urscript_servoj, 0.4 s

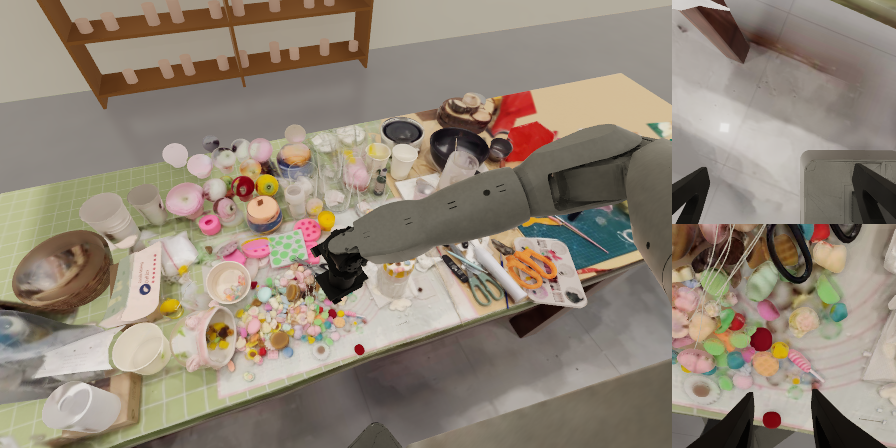R joints -50 -58 90 104 -133 -24 -60, 430 -243 105, 3 -1 -100, -14 -99 1, 35. L joints -26 50 -21 -108 65 30 -32, 327 330 21, 43 0 -90, 0 -100 0, 89. Torso joints -66. Base. Head -40 54. Camera 182 5 861, 44 -40 -80, -65 -76 2
servoj([-0.8701, -1.0168, 1.5760, 1.8207, -2.3206, -0.4221, -1.0418]) # right
rq_move(155) # right
servoj([-0.4625, 0.8703, -0.3711, -1.8888, 1.1270, 0.5247, -0.5591]) # left
rq_move(3) # left
set_torso([-0.066])
set_base([0.000, 0.000, 0.0000])
set_head([-0.6961, 0.9361])

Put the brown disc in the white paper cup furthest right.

servoj([-1.0375, -1.0172, 1.7147, 1.8700, -2.3891, -0.3640, -1.0418]) # right
rq_move(156) # right
set_base([0.000, 0.000, 0.0006])
set_head([-0.6959, 0.9350])
